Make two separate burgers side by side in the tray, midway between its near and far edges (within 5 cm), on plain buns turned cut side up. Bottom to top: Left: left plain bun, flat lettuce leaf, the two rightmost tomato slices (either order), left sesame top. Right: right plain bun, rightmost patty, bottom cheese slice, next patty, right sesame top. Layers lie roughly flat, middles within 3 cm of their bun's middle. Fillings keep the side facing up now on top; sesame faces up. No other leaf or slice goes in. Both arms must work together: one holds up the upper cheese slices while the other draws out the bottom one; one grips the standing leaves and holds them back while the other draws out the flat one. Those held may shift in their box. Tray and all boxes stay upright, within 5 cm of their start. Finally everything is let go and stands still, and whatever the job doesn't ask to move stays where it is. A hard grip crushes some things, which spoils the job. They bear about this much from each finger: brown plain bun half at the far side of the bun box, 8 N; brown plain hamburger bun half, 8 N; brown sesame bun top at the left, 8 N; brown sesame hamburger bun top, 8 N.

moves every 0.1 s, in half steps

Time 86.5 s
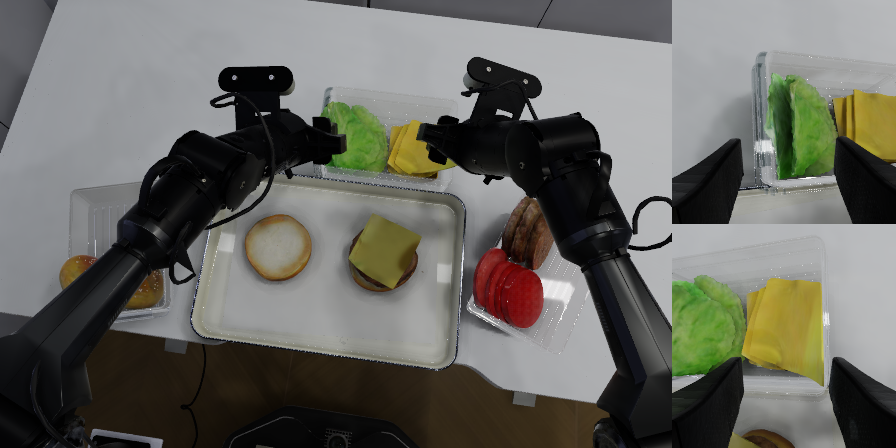C572 R535654327481587544595528485050 L491652332535574558593469482053

R502492500
R502494500
hold
hold
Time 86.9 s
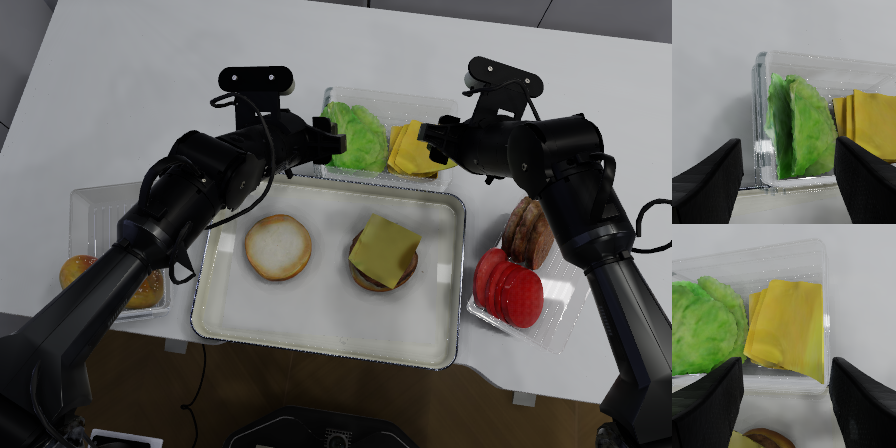C572 R535653326481587545595528486050 L491652332535574557593469482053

hold
hold
hold
L508518513
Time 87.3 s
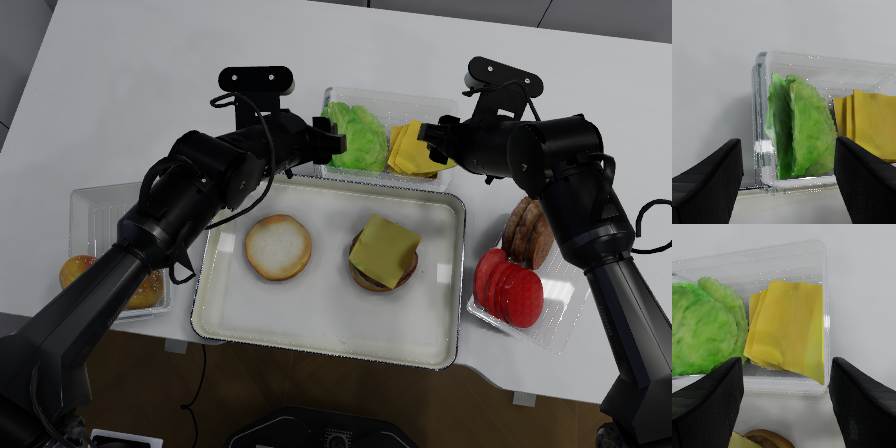C572 R535653327481587546595528486050 L491652333535574557593469482053

L516534524
L518536526
L520532523
L519522521
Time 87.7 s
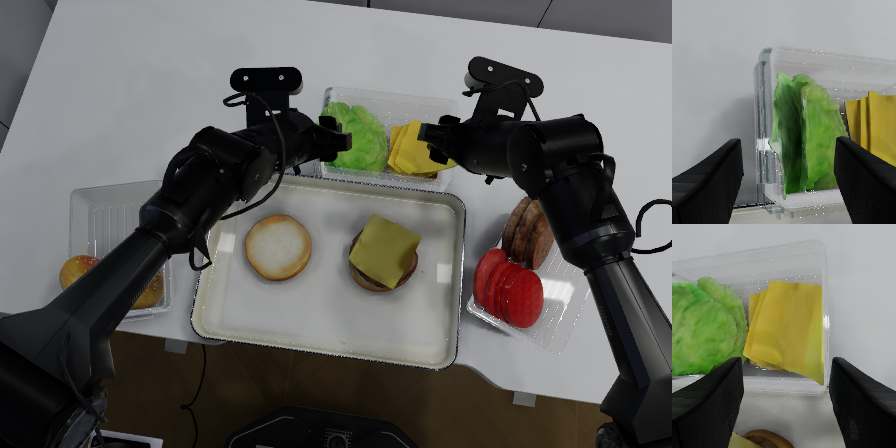C572 R535653327481587546595528486050 L492659336534575556594470483053

L519516519
L519514515
L516510512
L516510510
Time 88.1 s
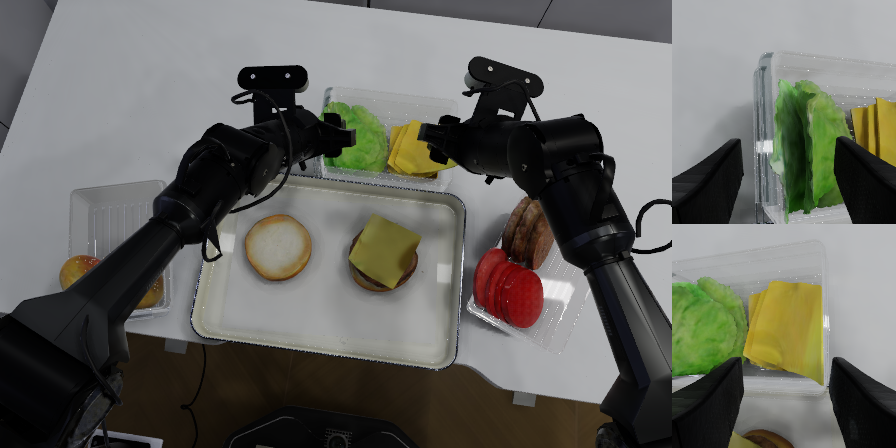C572 R535653327481587546595528486050 L493662339534575557594470483053

L513506506
L515506506504500497495
L515506508504500497495
L515504506504500499492
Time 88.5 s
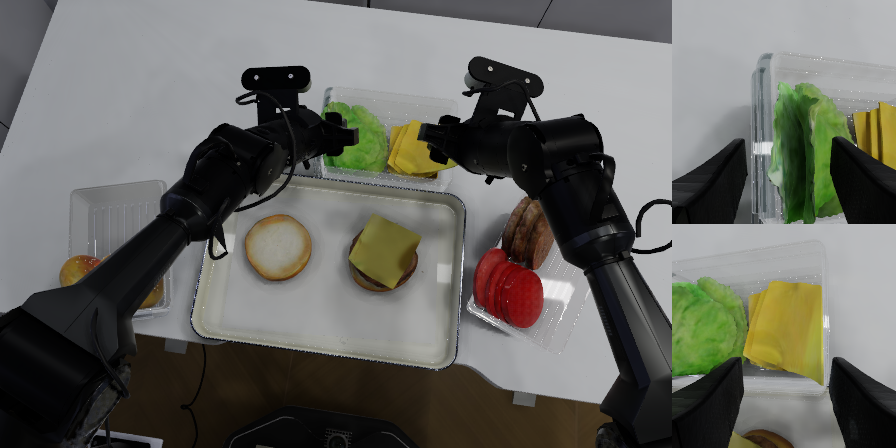C572 R535653327481587546595528486050 L495664340534575557594469485047

L511502504504502499492
L508498501504502499492
L508496501504504501492
L508496499502504502492
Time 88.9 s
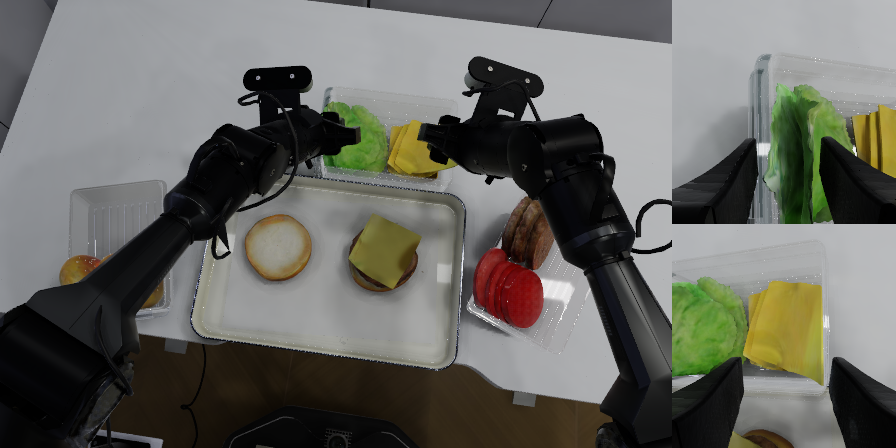C572 R535653327481587546595528486050 L495665341534574558594468485034

L506496499502504502492
L506498499502502502492
L504498499502502502492
L502498500502502502492
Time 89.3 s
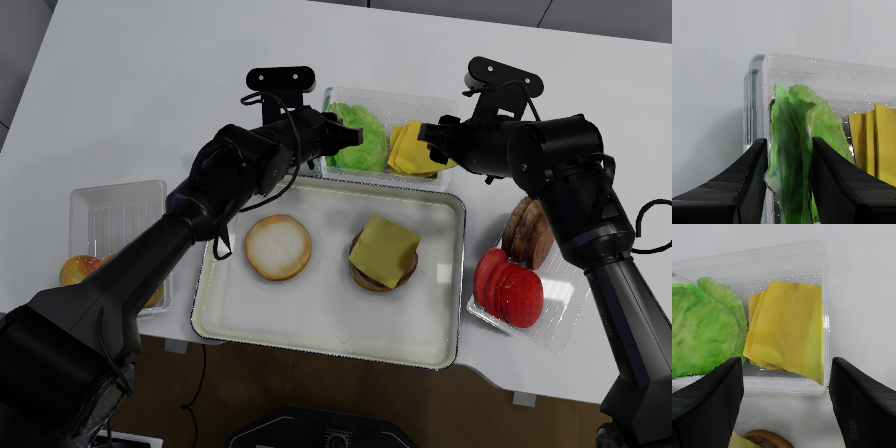C572 R535653327481587546595528486050 L496664341535574558594469484024

L500498500502500500492
L500500500500500500492
L498500500500500500492
L498500498500500500494
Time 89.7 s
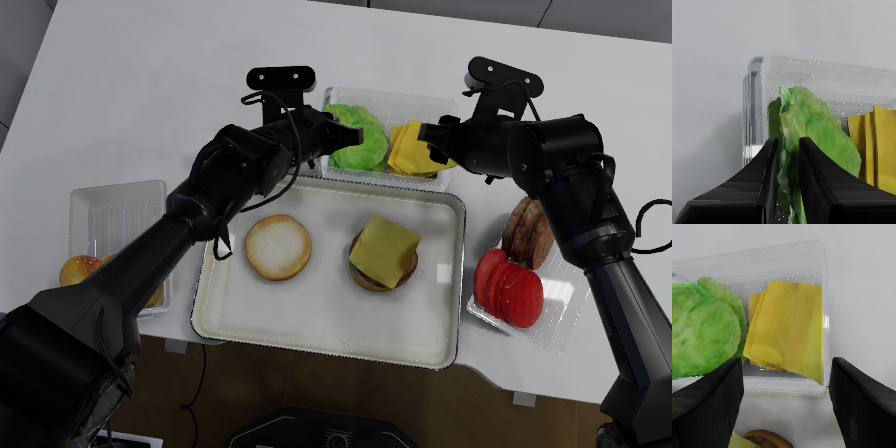C572 R535653327481587546595528486050 L496664341535574558593469483011

L498500498500500500495
L500502498500500500495
L500502498500500500495
L498502498500500500495
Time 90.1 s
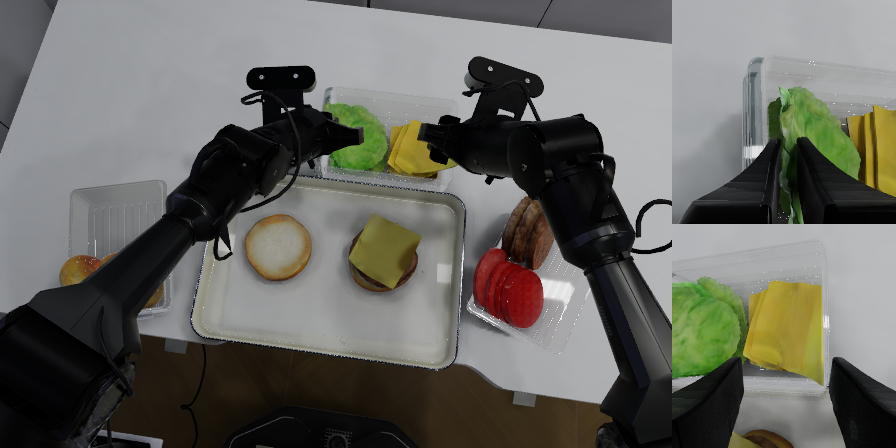C572 R535653327481587546595528486050 L496664341535573558593468483009

L498502498498500500495
L500500498498500500506
hold
hold
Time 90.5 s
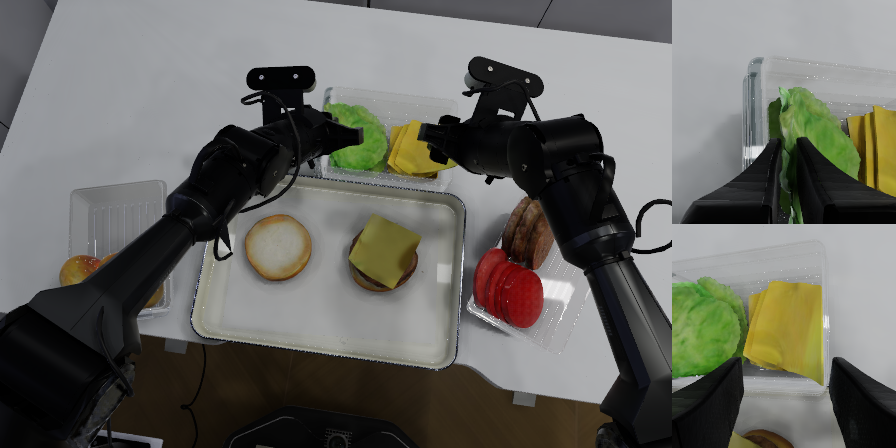C572 R535653327481587546595528486050 L496664341535573558593469483008

hold
L492474499
L486446500
R477508506507490495510 L478424499
R452514514513482490510 L470410503
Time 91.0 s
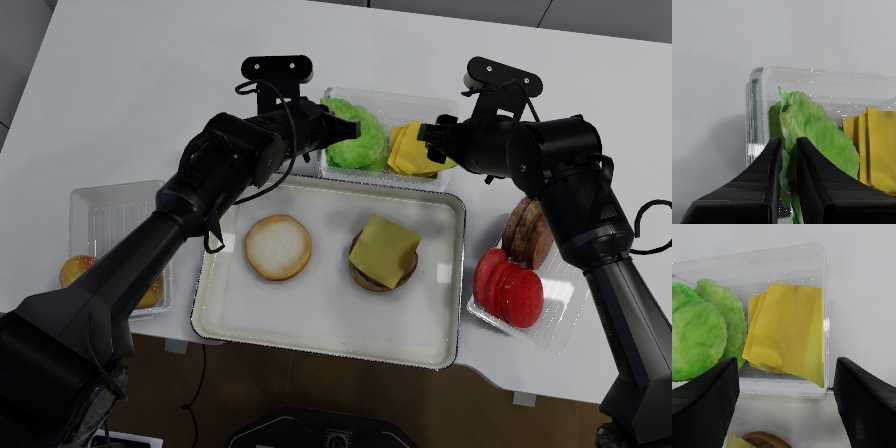C572 R534653327481586547596527489057 L494658341534575557594470482009

R438518516516476485515 L454414503
R436524516516474485511 L440424505
R448526516512480486506 L440438507
R452526516512480486511 L432460506
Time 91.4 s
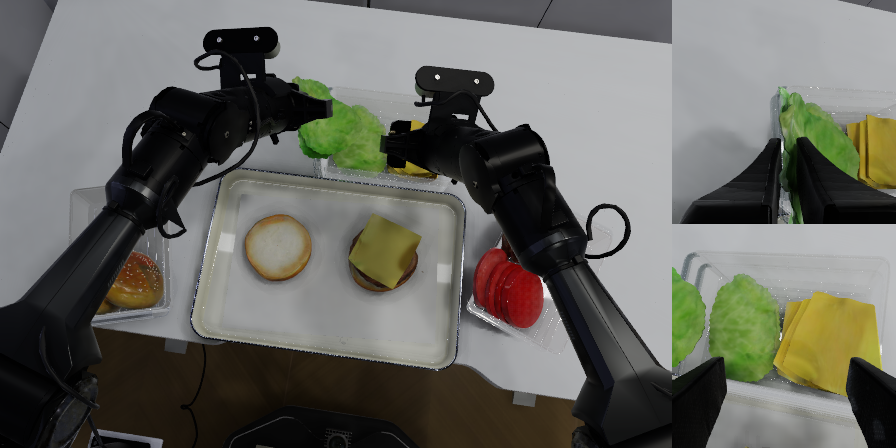C572 R524655329481583552598520504072 L485648341534575557594470483009

R452526516512480486511 L424476504504498497500
R454522517512480488505 L424486504
R450522518512480488511 L421496502
R450520518512480488511 L421498502
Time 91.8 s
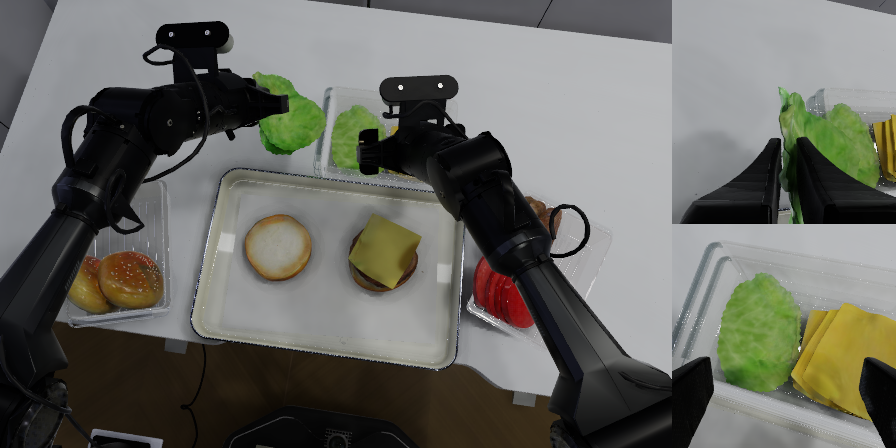C572 R517659331480581555598513516087 L472647341534575557594470483009

R452516518512482488505 L423496502
R464512514509488493500 L445494500
R479508509505494495500 L455492499
R489504508 L462494500
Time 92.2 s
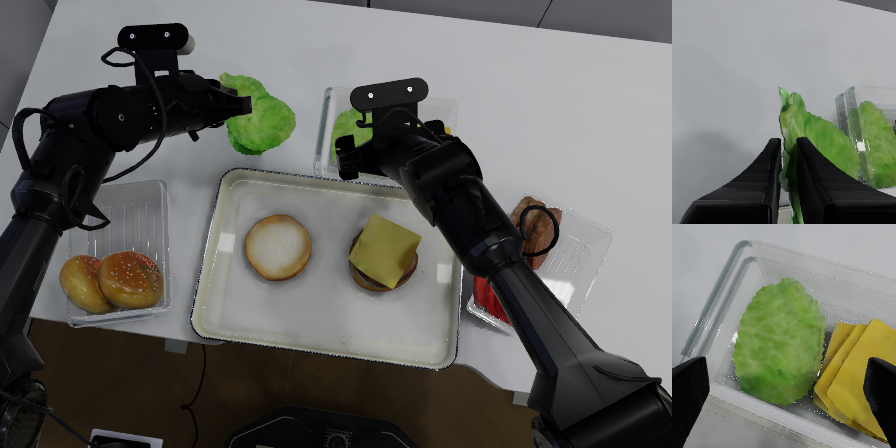C572 R512660332480580557597508523090 L463647342534575557594470483009

R497504507 L462494500
R497504507 L465494499
R495504505 L473494498
R497504505 L478492499
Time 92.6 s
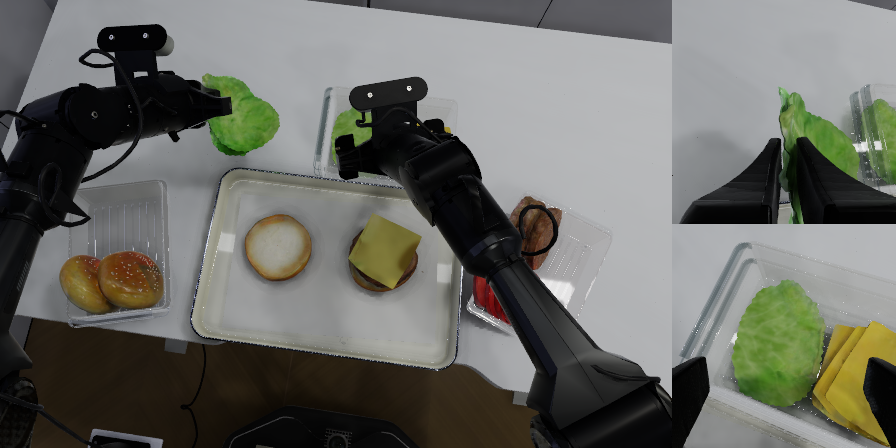C572 R512660332480579558597507523090 L457648342534574557594470482009

R497504505 L480492499
R496502503 L480492499
R498500502 L480494499
L482494499
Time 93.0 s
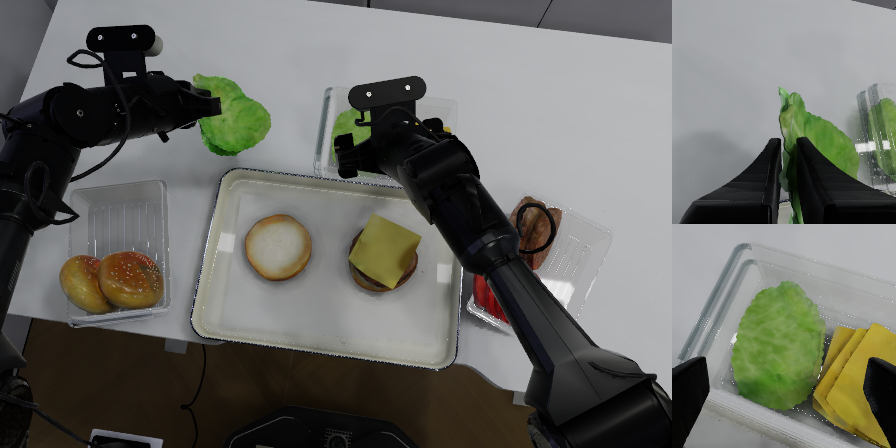C572 R512661332480579558597507523090 L454648341535574557594470482009

L488492500
L494492499
L498492500
L498492500
L498492500
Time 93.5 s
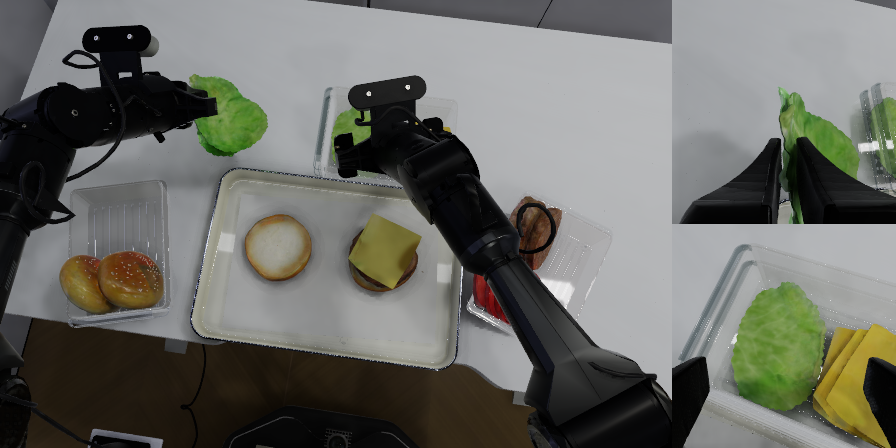C572 R512661333480579558597507523090 L454648341535574557594470482009

L498492500
L496492501
L498494500
hold
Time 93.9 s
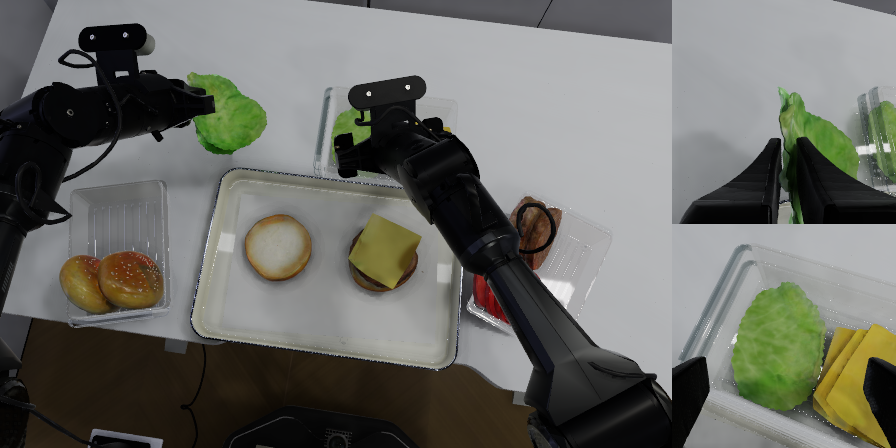C572 R512661333480579558597507523090 L453647342535574558594469483009

hold
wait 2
R489508508498498500495
R478514518496498499495
R471522523491500497490
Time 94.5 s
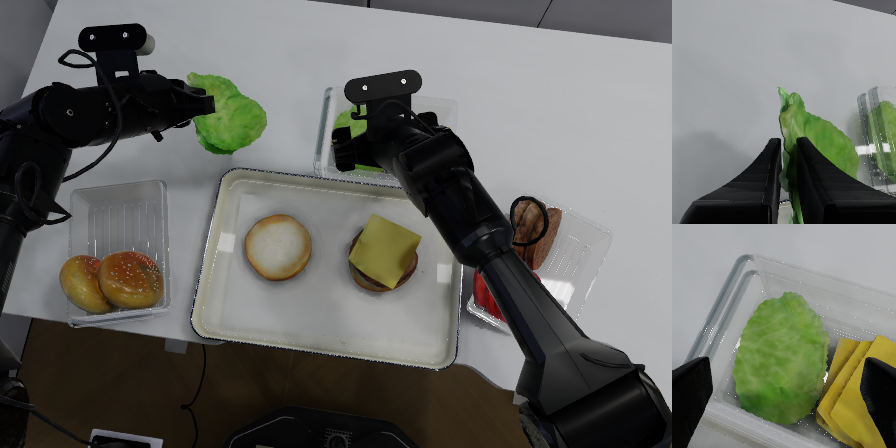C572 R510661336480579558597507523084 L453647341535574558593469483009

R471526521489500496490
R474528516488500498490
R478530514488500498490
R484542513488500498490
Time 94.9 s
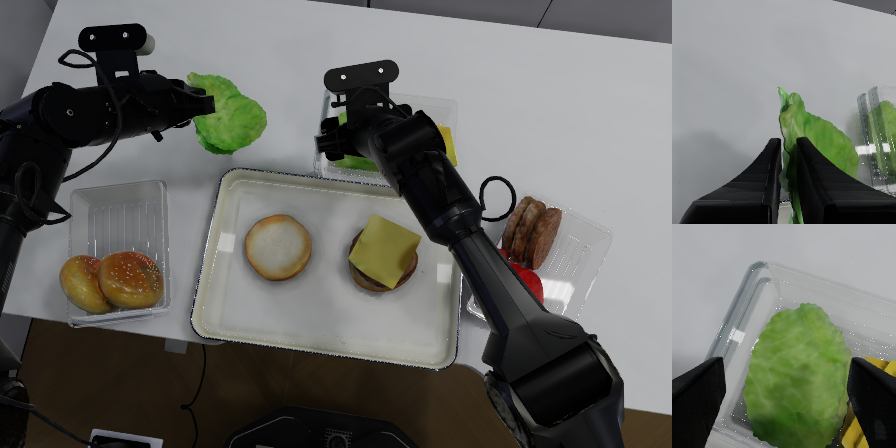C572 R505666340481582555597507524069 L453647341535574558593469483009

R490548512488500500490
R491550509488498500490
R497536505492498499490
R507524503494500501491
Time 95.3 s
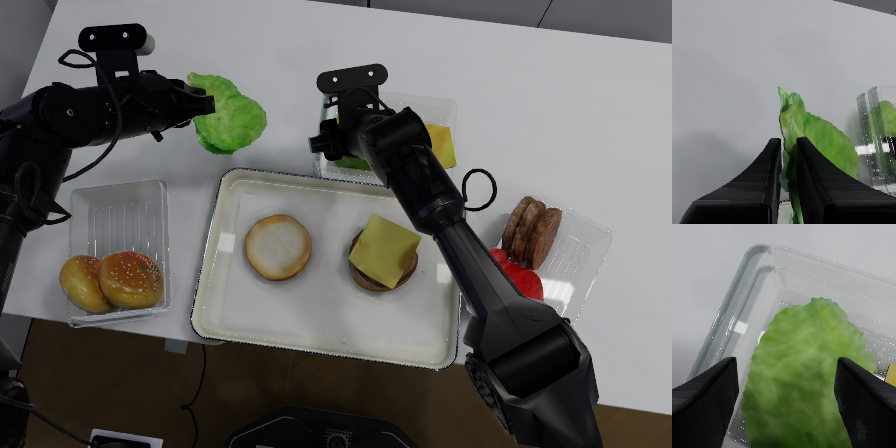C572 R503673342481584551597508524054 L453647341535574558593469483009

R513518504494500501495
R517516505496500503507
R521518507497500505508
R517514503
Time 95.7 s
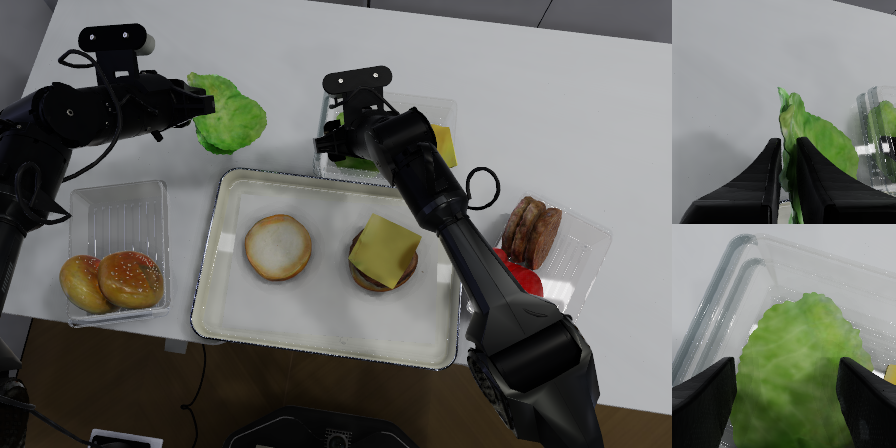C572 R504676342480585549597509524058 L453647341535574558593469483009

R510512502497500505500
R506510501497500507500
R504514499497500509500
R506518499497500509500
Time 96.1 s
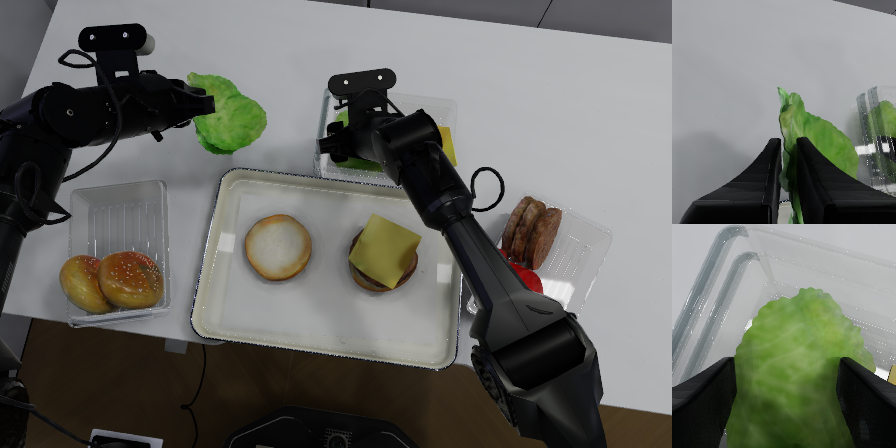C572 R504677343477584549596512524058 L453647341535574558593469483009

R506512499
R506504499
R508504499
R508506497
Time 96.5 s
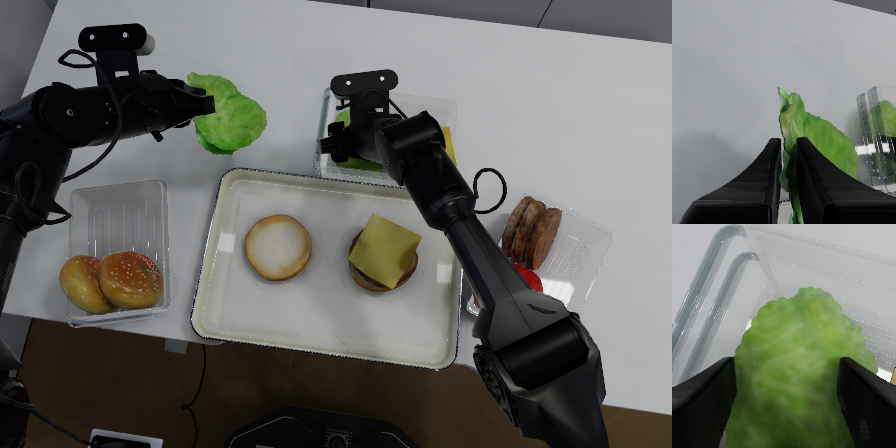C572 R504678343475584549596515524058 L453647341535574558593469483009

R508506497
R508506497
R508504497
R508504497
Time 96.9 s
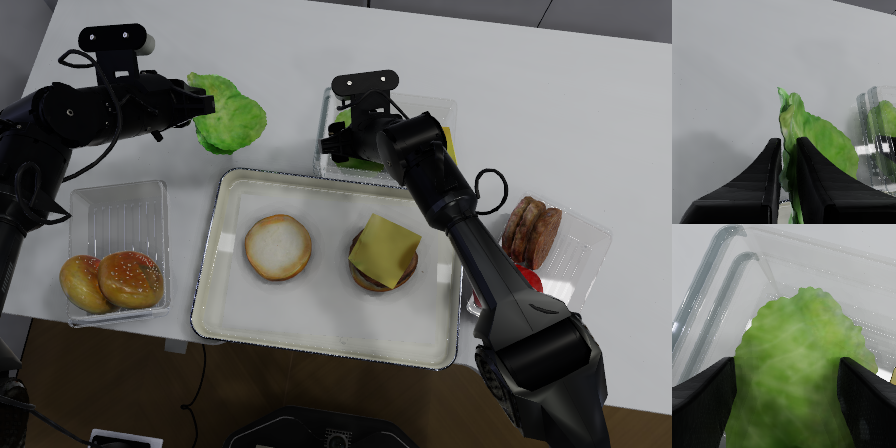C572 R504678343475584549596515524058 L453647341535574558593469483009

R506504497
R506504499
R504504499
R504504499
R504504499
R502504500
R502504498
hold
hold
hold
R500506498
R500508498
R500508498
R500508498
R500508500
R500506500
R500506498
R500506500
R500506500
R500506500
R500506500
R500504500
R500504500
R500504500
R500504500
R500504500
R500504500
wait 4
R502502500500500500509
R504502499500500500509
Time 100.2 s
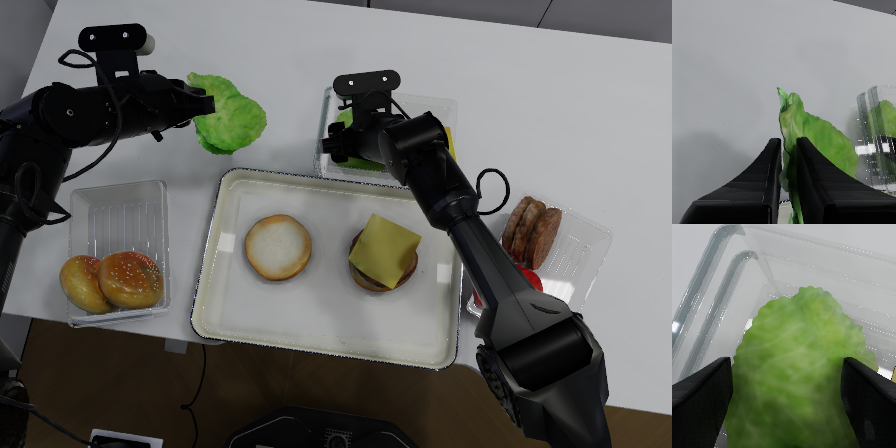C572 R505678343474583549596516524064 L453647341535574558593469483008

R508504501500500500505
R510504500
R512504500498500498509
R514504502498500498509
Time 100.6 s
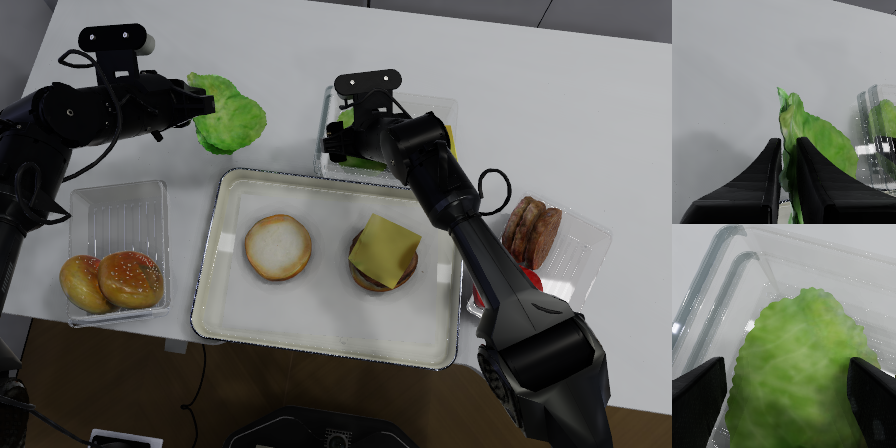C572 R505678343474583549596516524071 L453647341535574558593469483008

R514506502498500498506
R512506500
R512506498
R510506498
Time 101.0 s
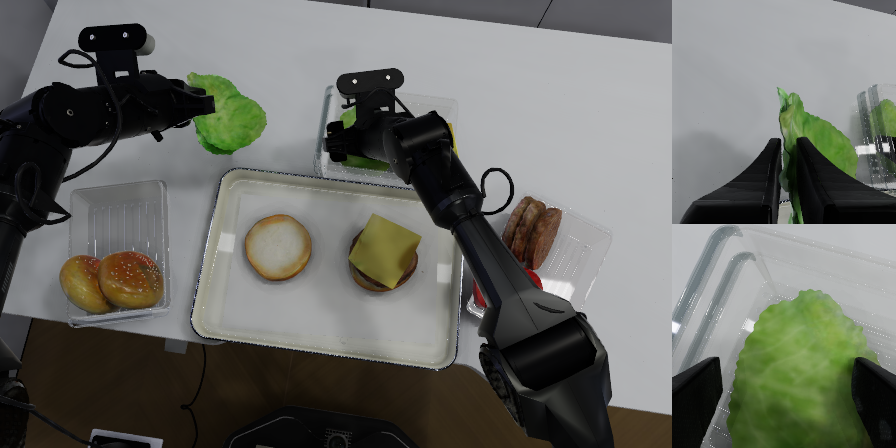C572 R506678343474583549596516524074 L453647341535574558593469483008

R510506498
R510506498
R510506498
R510506498
R510506498
R510506498
R508496499500498484500
R506486499503494467500
R507486503503490469508
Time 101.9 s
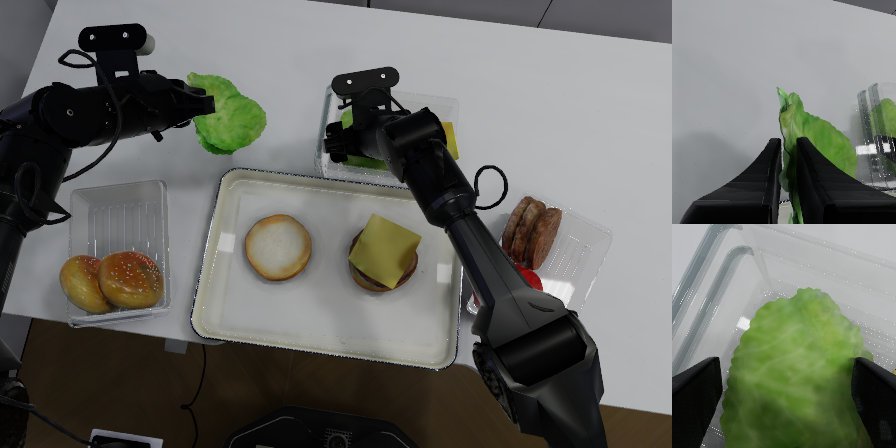C572 R507678344480585548596507526076 L453647341535574558593469483008

R505484503503486479508
R503484508500482490511
R501484506501478494508
R499482504501484496500
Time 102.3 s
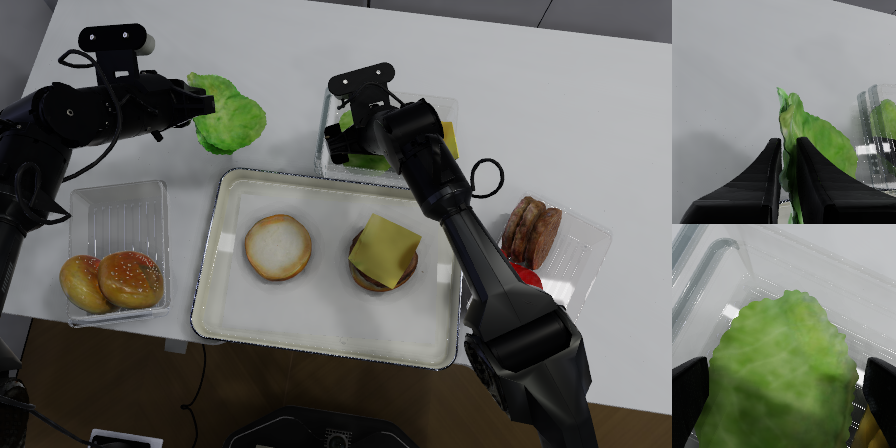C572 R509679345483587546594501533089 L453647341535574558593469483008

R494478501504490499500
R492478499504494499500
R492478499504494499500
R492478499504494499500
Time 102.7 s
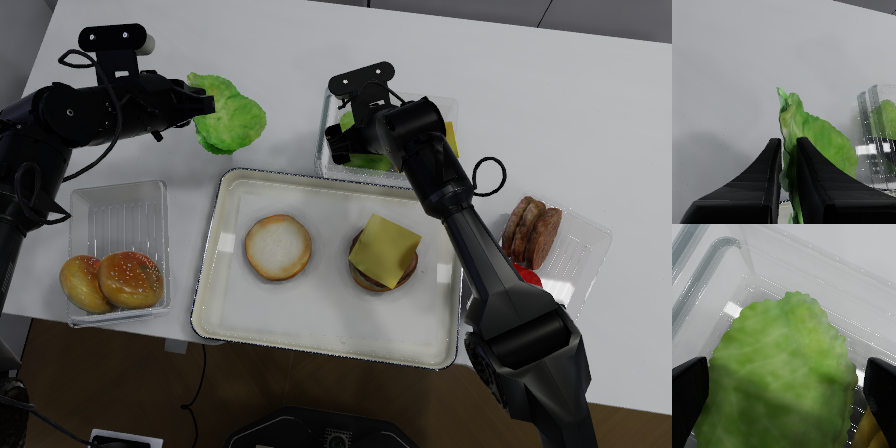C572 R509679345482587545594501534089 L453647341535574558593469483008

R492478499504496499500
R492478501
R492480501
R492482501
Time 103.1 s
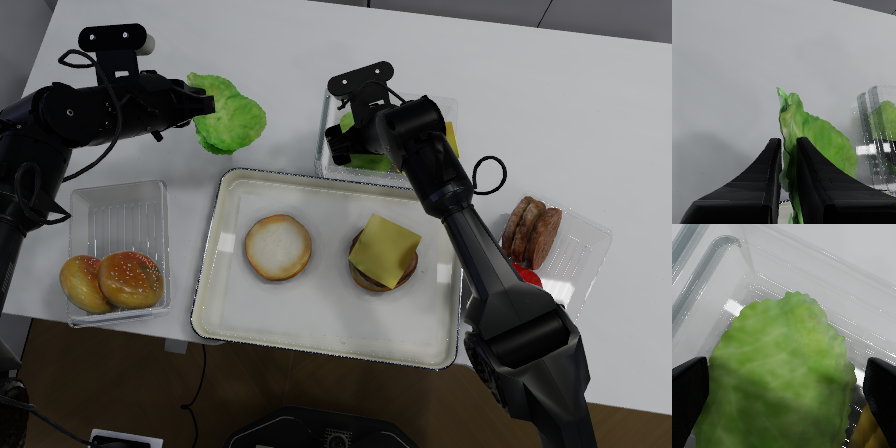C572 R509679344483588544593501536089 L453647341535574558593469483008

R492484503
R494484503
R497484505
R497486505
R498488502
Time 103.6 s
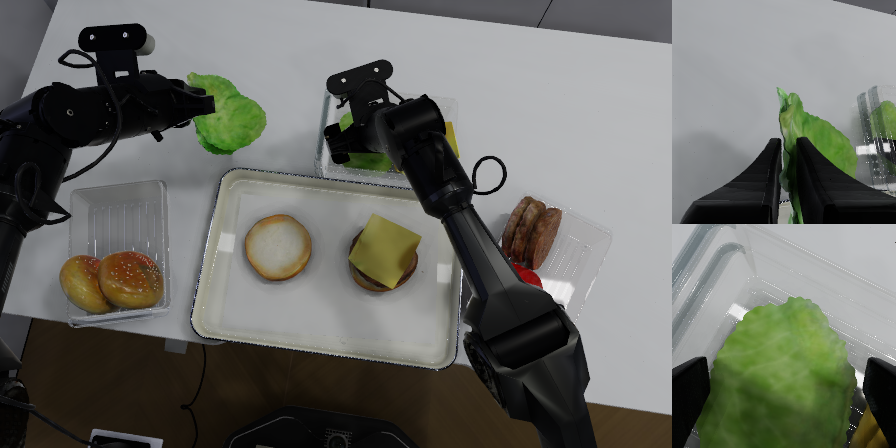C572 R508678345482587545593501536089 L453647341535574558593469483008

R500492502
hold
hold
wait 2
R498502498498498500506
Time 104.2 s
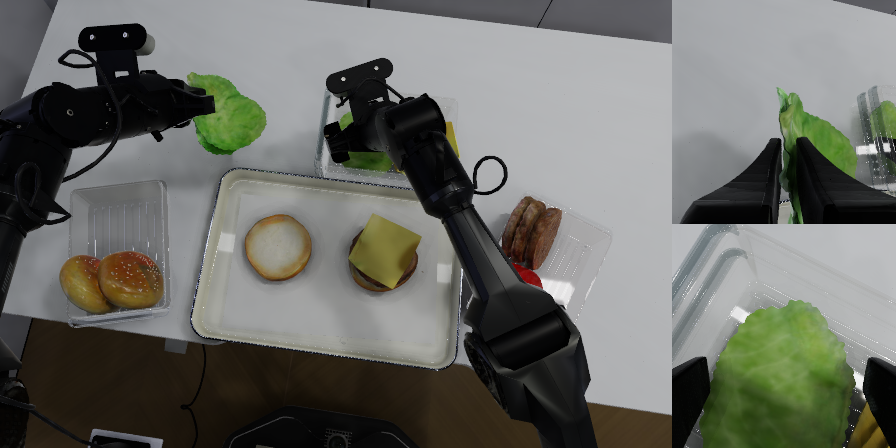C572 R508677345482587546593500536090 L453647341535574558593469483008

R493506497496496499506
R493510497
R497522494
R497532494
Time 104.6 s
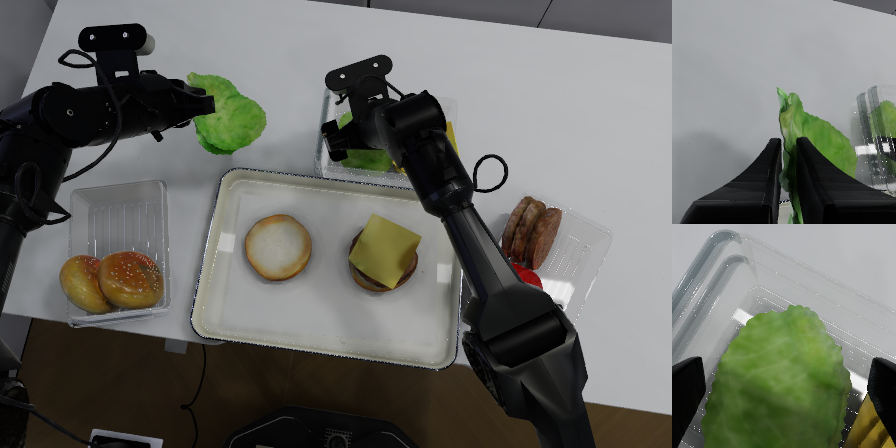C572 R508677345482587546593500537094 L453647341535574558593469483008

R497536494498498498500
R495526497
R496516499
R495510497
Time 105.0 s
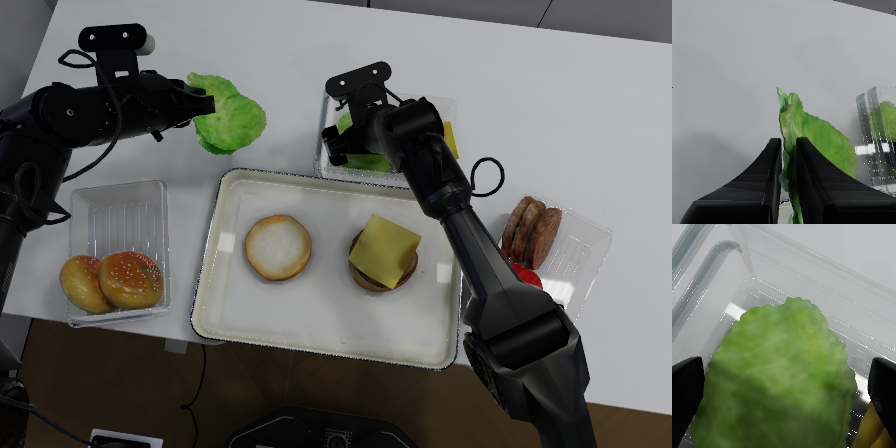C572 R508679345482587546593500537094 L453647341535574558593469483008

R497510496
R497510496
R497510496
R497510496
R497508496
R497506496
R497506496
R497506496
R497506496
R497506496
R497506496
R497506496
R497504496
R497504496
R500504498
R498504498
R498504498
R500504498
hold
R500504498
hold
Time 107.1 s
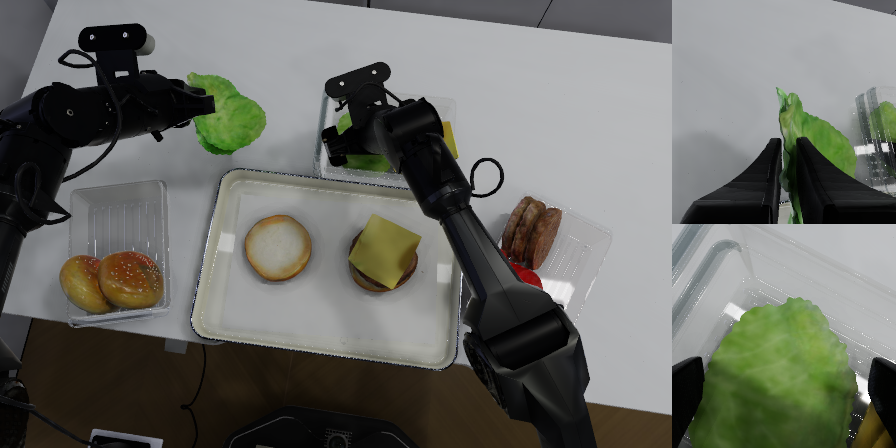C572 R508680345482587546593500537094 L453647341535574558593469483008

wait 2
R500504498498500500495
R500506498498500498495
R500506500498500498492
R504504501500500500492
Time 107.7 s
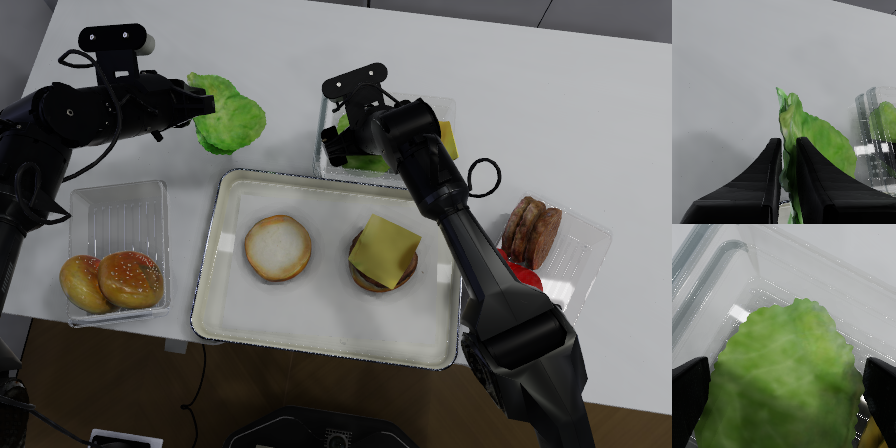C572 R507680345482587546592499538086 L453647341535574558593469483008

R504504501500502500492
R508506501498502500493
R509506503498502500495
R508506501498502500495
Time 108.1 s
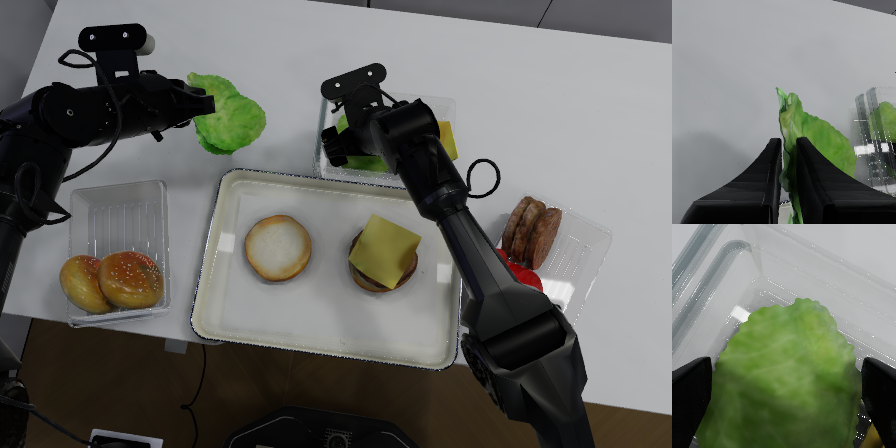C572 R507680345482587546592500538084 L453647341535574558593469483008

R509504503498502500506
R509504503
R508504501
R504502501
R504504501
R504502501
R502502502
R502502502
R502502502
R502502502
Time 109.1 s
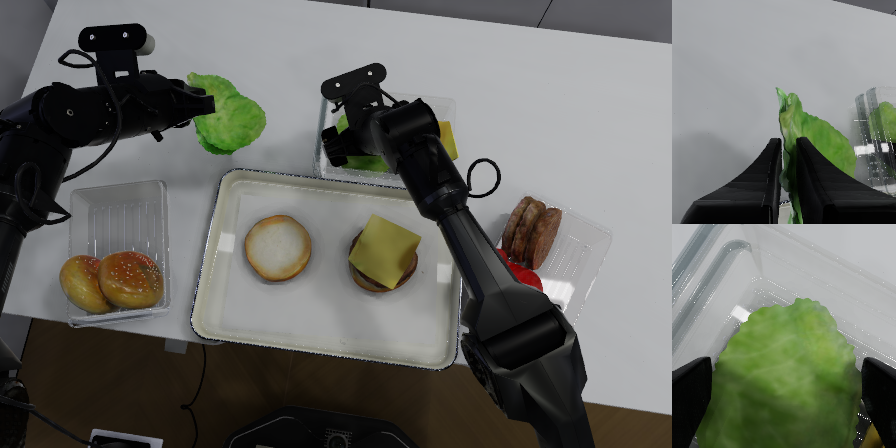C572 R507680345481587545592500538084 L453647341535574558593469483008

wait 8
R500488502
R498474502
R496462503504500499500
R492450503509500503500
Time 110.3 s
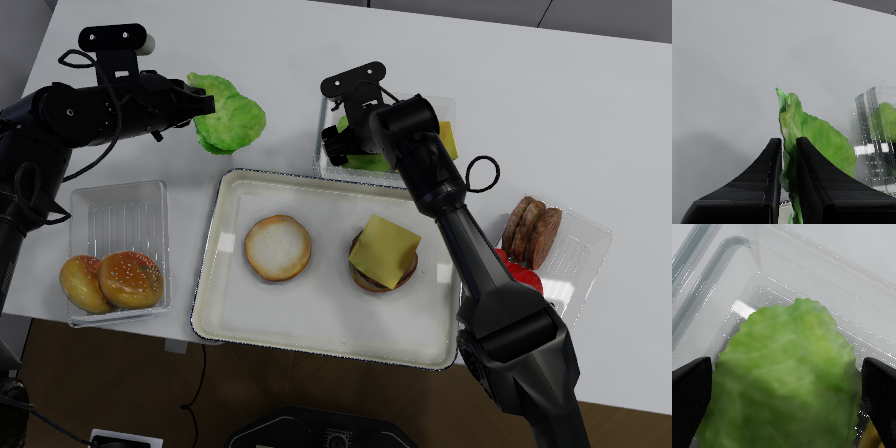C572 R507680344482588543592500538084 L453647341535574558593469483008

R486432502513500504500
R478412501517500507500
R471388498520500509500
R469368495524500510500
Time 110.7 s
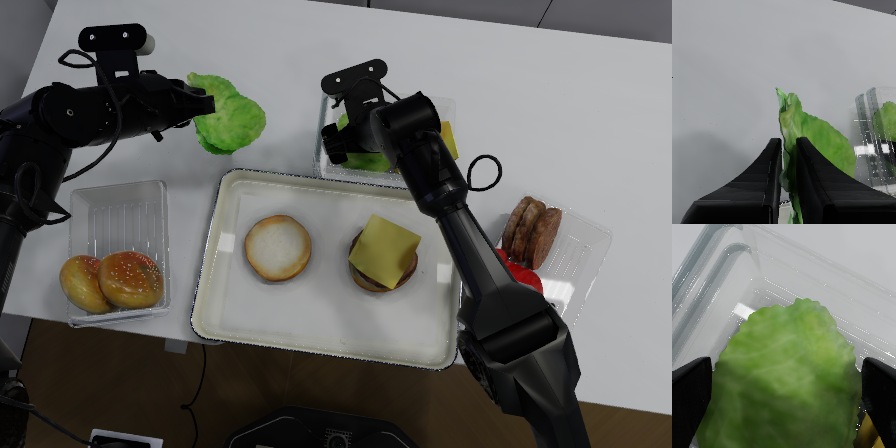C572 R507678344482588543593500537084 L453647341535574558593469483008

R471380496524498508500
R476402500521498507500
R482426501517498505500
R484438502515498506500
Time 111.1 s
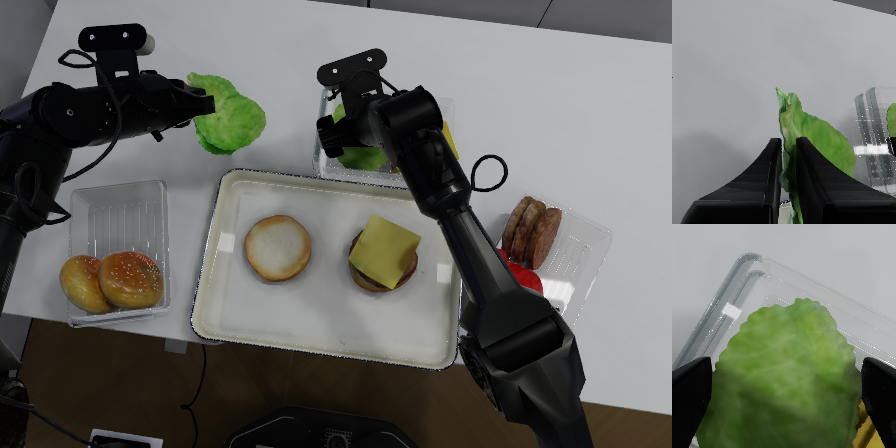C572 R505670344481586547593501537084 L453647341535574558593469483008

R484440502515498506500
R484438502515496506500
R484446502513496504500
R488464504510498502500
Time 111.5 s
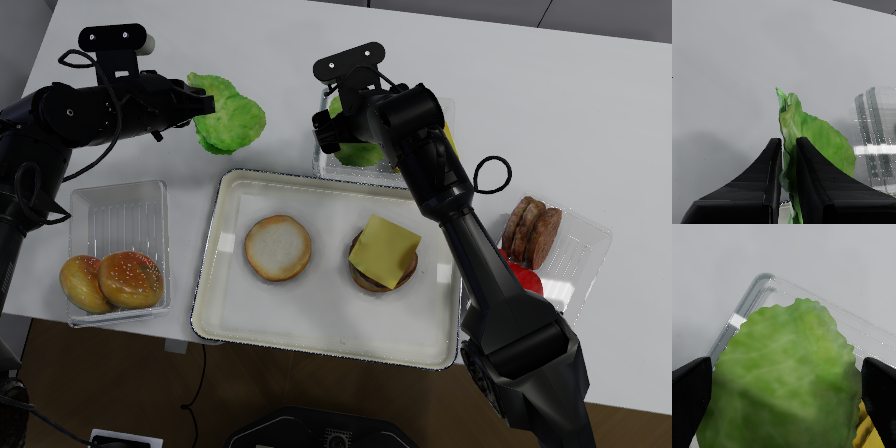C572 R503664343479584550593501538084 L453647341535574558593469483008

R495480505506500501500
R501492504
R501496504
R503502504
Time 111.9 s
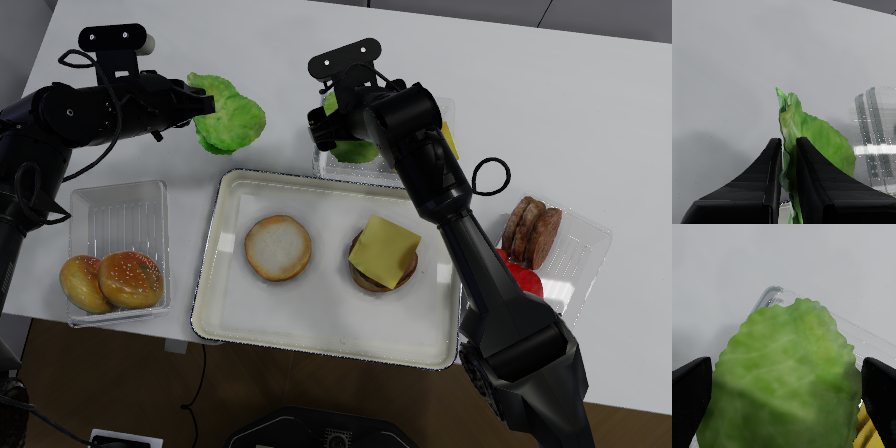C572 R502662344478582552592500539084 L453647341535574558593469483008

R502502502
R504510499
R504510499
R504510499
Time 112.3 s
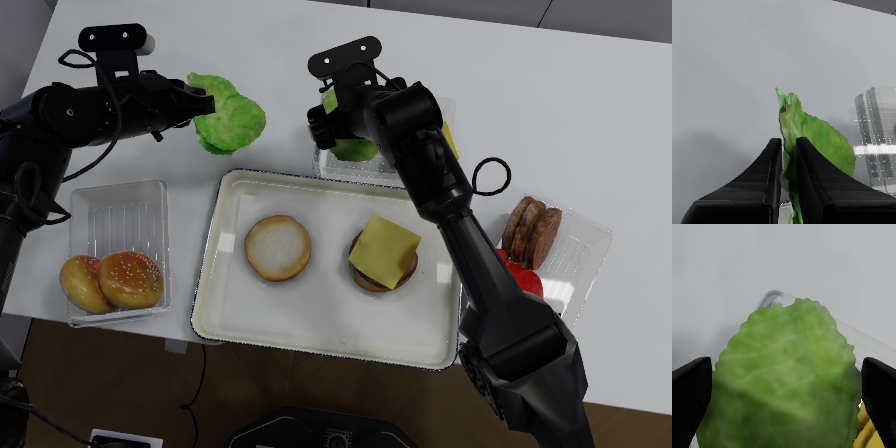C572 R502661344478582553592500538084 L453647341535574558593469483008

R504508499
R504504499
R502502500
hold
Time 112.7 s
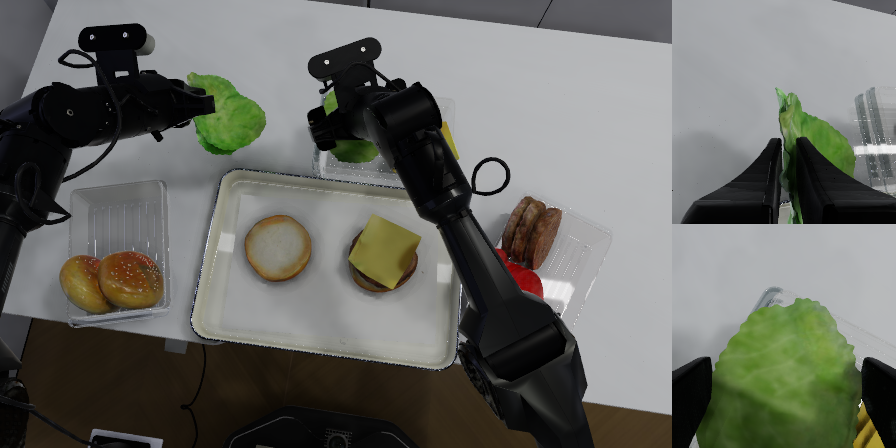C572 R502662344478583552592500538084 L453647341535574558593469483008

hold
hold
hold
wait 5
R491502471496494499500
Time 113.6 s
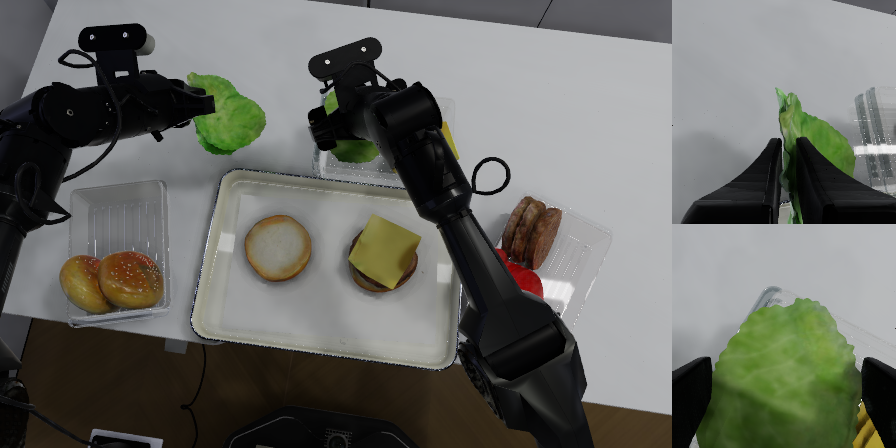C572 R502662344479583552592500538084 L453647341535574558593469483008

R481504442493490497500
R470500426493486495500
R453492420496484499500
R445492418496482499500
